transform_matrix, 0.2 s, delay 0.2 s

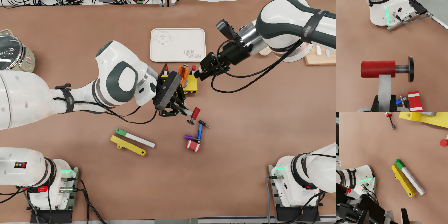R 301 -99 348, -26 75 -61, 17 -59 -79, 40. L 197 -43 276, -28 -66 -70, -86 50 -13, 15. Camera -86 10 1033, 35 1 -94, -1 -100 -1
right matrix: 0.950 0.167 -0.264 0.301 0.311 -0.590 0.745 -0.099 -0.032 -0.790 -0.612 0.348; gripper: 0.040
left matrix: -0.434 -0.855 -0.283 0.197 -0.561 0.503 -0.658 -0.043 0.705 -0.127 -0.697 0.276; gripper: 0.015

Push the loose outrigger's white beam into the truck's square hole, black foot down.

right matrix: 0.949 0.041 -0.312 0.291 0.283 -0.546 0.789 -0.065 -0.138 -0.837 -0.530 0.347
left matrix: -0.580 -0.759 -0.297 0.306 -0.317 0.545 -0.776 0.013 0.751 -0.356 -0.556 0.293; gripper: 0.000
